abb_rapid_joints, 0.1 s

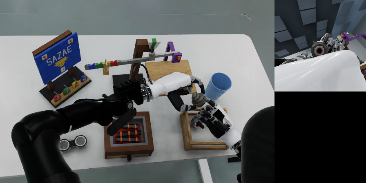R joints 22 -41 17 96 -12 -5 43, 368 -116 165, 34 59 73, 91 0 -41, 63, tips -45 110 188, -42 189 201, -49 123 148, -68 130 137, -88 137 128. L joints -70 17 2 -74 54 11 -25, 376 -96 188, -49 -83 -25, 75 -55 36, 45, tips 36 105 189, 38 185 200, 43 125 148, 65 130 140, 85 134 133. Camera 21 201 850, 50 -15 -86, -7 -99 13
T_ROB_R: MoveAbsJ [21.6,-41.2,17.3,95.6,-12.0,-4.7,43.5], vmax, fine, tool0;
T_ROB_R: g_MoveTo 63.2;
T_ROB_R: Set_thumb [-44.7,110.4,187.9];
T_ROB_R: Set_index [-42.3,188.8,201.4];
T_ROB_R: Set_middle [-49.2,123.4,148.4];
T_ROB_R: Set_ring [-68.2,129.8,137.5];
T_ROB_R: Set_little [-87.5,136.8,128.1];
T_ROB_L: MoveAbsJ [-69.8,16.7,1.6,-73.7,54.5,11.2,-25.1], vmax, fine, tool0;
T_ROB_L: g_MoveTo 45.2;
T_ROB_L: Set_thumb [35.8,105.1,189.2];
T_ROB_L: Set_index [38.1,185.0,200.2];
T_ROB_L: Set_middle [43.3,125.1,147.8];
T_ROB_L: Set_ring [64.5,130.0,140.3];
T_ROB_L: Set_little [85.5,134.2,132.9];

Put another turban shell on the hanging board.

T_ROB_R: g_MoveTo 68.7;
T_ROB_R: Set_thumb [-44.8,111.3,187.7];
T_ROB_R: Set_index [-42.6,187.9,201.6];
T_ROB_L: g_MoveTo 0.0;
T_ROB_L: Set_thumb [35.7,105.0,189.2];
T_ROB_L: Set_index [38.1,184.9,200.2];
T_ROB_L: Set_middle [43.3,125.1,147.7];
